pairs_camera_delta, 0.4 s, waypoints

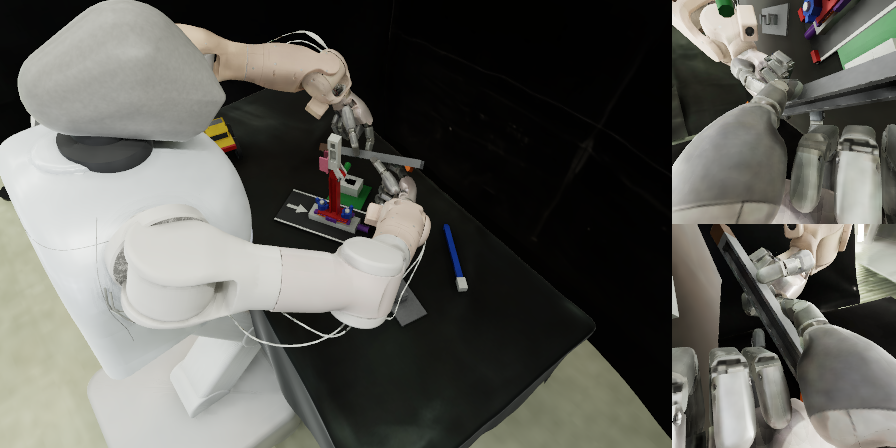R 104 -153 1142, -63 -68 37, -48 -3 -88, 37, tips -48 -74 200, -45 -120 199, -22 -78 97, -3 -80 91, 16 -85 80. L 61 -181 1169, 3 100 -1, 46 0 89, 20, tips -41 82 194, -41 112 195, -25 78 97, -3 80 93, 15 86 83. Camera 950, -1 -61 -79

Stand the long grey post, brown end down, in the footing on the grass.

R: position x=-19 y=-20 z=+12 rotation rx=-0.5 ry=-0.4 rz=+0.3 grip=-1 | L: position x=+0 y=+0 z=+0 grip=-17 thumb thumb_x=+0 thumb_y=+0 thumb_z=+0 middle middle_x=+0 middle_y=+0 middle_z=+0
